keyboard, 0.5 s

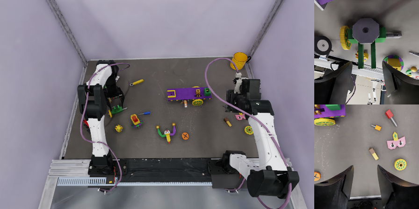R 332 769 412, 4 80 60, 100 -1 -5, 44. L -273 879 487, -4 94 -33, 91 17 38, 56. Camera 954, -4 87 49, 100 4 0

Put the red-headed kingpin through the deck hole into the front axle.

L> a2 f15 s5 q3
